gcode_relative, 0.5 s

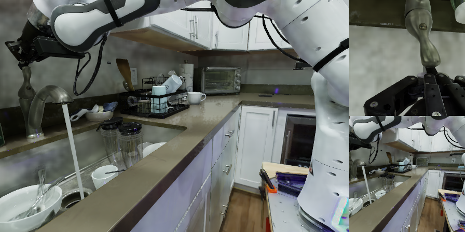R 897 158 247, 78 1 -63, -2 100 0, 1. Camera 225 532 222, 36 -90 -23, -93 -37 0

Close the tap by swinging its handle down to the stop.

G91 G1 X-3.1 Y0.2 Z-5.4 A0.0 B0.0 C0.0 S0.4
